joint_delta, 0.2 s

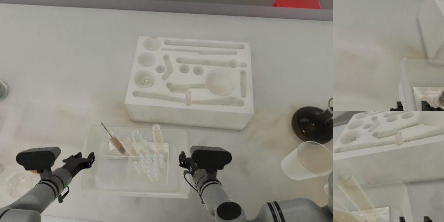R joints 57 99 -162 -110 -171 -74 295, 356 -18 109, 60 25 -76, 7 -96 -25, 36. L joints 22 -110 89 121 149 63 -188, 320 329 109, 63 -1 -78, 8 -99 8, 37. Camera 149 17 860, 44 7 -90, 11 -99 -2

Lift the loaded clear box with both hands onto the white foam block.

R498506496510495506500501 L491493504482508489503501
